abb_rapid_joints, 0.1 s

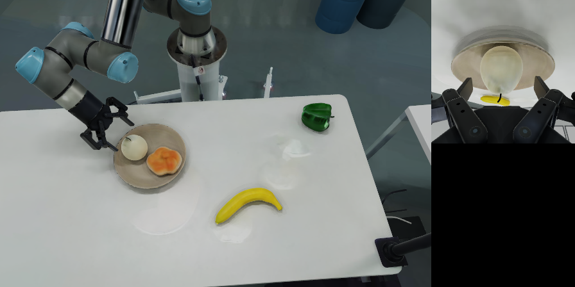R joints 79 -108 -114 -49 128 88, 513 -72 76, 10 61 -79, -98 17 1, 88. Camera 883 277 854, -47 -10 -88, -23 97 1
MoveAbsJ [78.5,-108.2,-114.0,-48.7,127.7,88.1], vmax, fine, tool0;
g_MoveTo 88.3;

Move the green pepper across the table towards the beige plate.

MoveAbsJ [79.9,-103.0,-115.0,-51.8,125.8,89.9], vmax, fine, tool0;
g_MoveTo 88.4;
